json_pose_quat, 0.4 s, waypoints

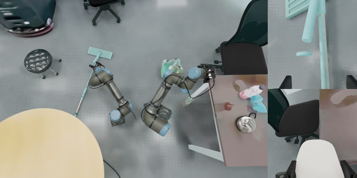R 38 -629 856, 7 -75 -65, -93 19 -31, 72. L 787 368 85, 63 26 -73, -41 -69 -60, 87. Camera -284 89 1960, 31 -9 -95, -27 -96 0
{"right": {"position": [0.038, -0.629, 0.856], "rotation": [0.210, 0.526, -0.742, 0.359], "gripper": 0.072}, "left": {"position": [0.787, 0.368, 0.085], "rotation": [0.245, -0.878, 0.308, -0.271], "gripper": 0.087}}

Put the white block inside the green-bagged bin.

{"right": {"position": [0.088, -0.580, 0.850], "rotation": [0.141, 0.583, -0.696, 0.394], "gripper": 0.033}}
